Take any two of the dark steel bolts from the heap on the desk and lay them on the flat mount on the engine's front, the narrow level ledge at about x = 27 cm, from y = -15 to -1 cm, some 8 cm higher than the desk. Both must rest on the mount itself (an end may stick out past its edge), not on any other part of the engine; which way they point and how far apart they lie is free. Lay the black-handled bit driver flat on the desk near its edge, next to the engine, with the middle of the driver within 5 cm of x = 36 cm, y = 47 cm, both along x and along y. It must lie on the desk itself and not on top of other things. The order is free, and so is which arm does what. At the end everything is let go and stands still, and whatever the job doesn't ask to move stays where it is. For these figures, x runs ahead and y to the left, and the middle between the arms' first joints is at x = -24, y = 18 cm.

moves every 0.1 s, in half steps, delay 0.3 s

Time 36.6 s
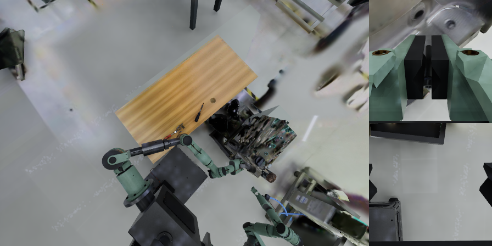C582 R640766155517597519572501431076e612748099 L620771206570571503505499400005e501696252

L505502503e507480500
L507498504
hold
hold
hold
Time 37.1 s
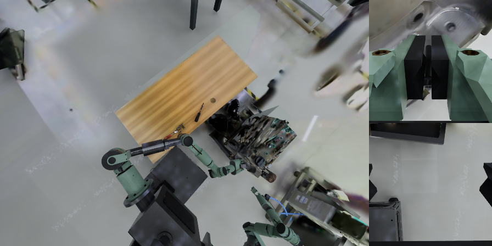C582 R640766155517597519572501431076e612748099 L621772206570571503505500400005e502694251

hold
L500502500
L500504500
L500506500
L500506500
L500504500
L500504500
L500506500e504488498
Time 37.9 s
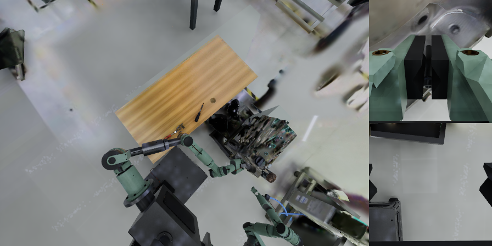C582 R640766155517597519572501431076e612748099 L621772207570571503505500400005e503694251

L500506500e506486499
L500504500
L500504500
L500506500
L500504500
